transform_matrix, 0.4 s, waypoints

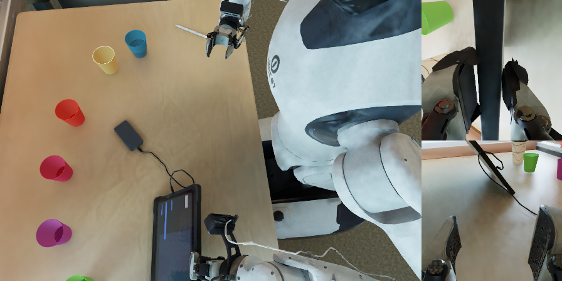R 214 -252 202, 37 91 20, 93 -37 1, 56. L 329 358 197, 65 -18 -74, -75 5 -66, 17. Camera 291 335 993, -3 -35 -94, -100 10 0
right matrix: -0.081 0.927 0.365 0.214 -0.187 -0.374 0.908 -0.252 0.979 0.005 0.204 0.202; gripper: 0.056
left matrix: -0.151 -0.748 0.646 0.329 -0.983 0.046 -0.177 0.358 0.103 -0.662 -0.742 0.197; gripper: 0.017

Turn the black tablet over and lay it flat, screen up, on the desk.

right matrix: -0.085 0.926 0.367 0.215 -0.186 -0.377 0.907 -0.251 0.979 0.009 0.205 0.202
left matrix: -0.158 -0.703 0.693 0.321 -0.982 0.043 -0.181 0.360 0.098 -0.710 -0.697 0.190; gripper: 0.000
